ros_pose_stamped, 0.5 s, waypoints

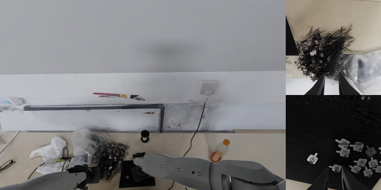R 464 76 21, 3 1 -100, 36 -93 0, 19. L 424 319 152, 35 3 -94, -6 100 1, 20. Base. Camera 157 61 926, 75 1 -66, 1 -100 -1
right_pose: {position: {x: 0.4638, y: 0.0765, z: 0.0209}, orientation: {x: -0.982, y: -0.186, z: -0.016, w: 0.002}}
right_gripper: {position: 0.0190}
left_pose: {position: {x: 0.4242, y: 0.3185, z: 0.1522}, orientation: {x: -0.029, y: 0.983, z: 0.011, w: 0.180}}
left_gripper: {position: 0.0197}
base: {forward: 0.0000, left: 0.0000, turn_left: 0.000}

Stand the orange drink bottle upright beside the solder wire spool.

right_pose: {position: {x: 0.4549, y: 0.0791, z: 0.0277}, orientation: {x: -0.982, y: -0.188, z: -0.014, w: 0.001}}
right_gripper: {position: 0.0201}
left_pose: {position: {x: 0.4242, y: 0.3187, z: 0.1521}, orientation: {x: -0.028, y: 0.983, z: 0.011, w: 0.179}}
left_gripper: {position: 0.0198}
